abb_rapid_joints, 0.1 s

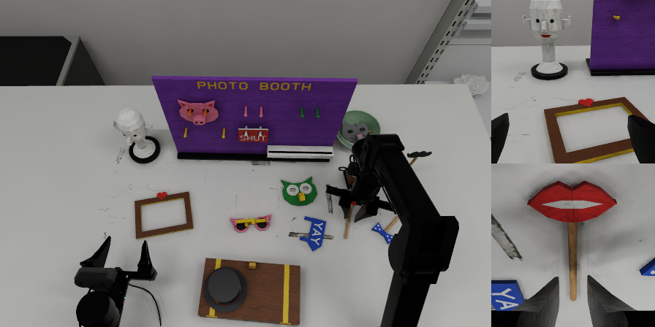R joints 3 126 105 -91 -7 21, 335 -272 27, -33 11 -94, -30 -95 -1, 22. L joints -1 1 0 -3 1 0, 241 299 99, 99 -4 -11, -4 -100 2, 88. Camera 5 0 908, 49 1 -87, 1 -100 -1
T_ROB_R: MoveAbsJ [3.4,125.7,105.5,-90.6,-6.9,20.5], vmax, fine, tool0;
T_ROB_R: g_MoveTo 22.2;
T_ROB_L: MoveAbsJ [-0.6,1.2,0.0,-3.0,1.2,-0.1], vmax, fine, tool0;
T_ROB_L: g_MoveTo 87.8;

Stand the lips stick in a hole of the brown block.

T_ROB_R: MoveAbsJ [3.5,125.6,103.0,-88.6,-7.1,20.5], vmax, fine, tool0;
T_ROB_R: g_MoveTo 21.6;
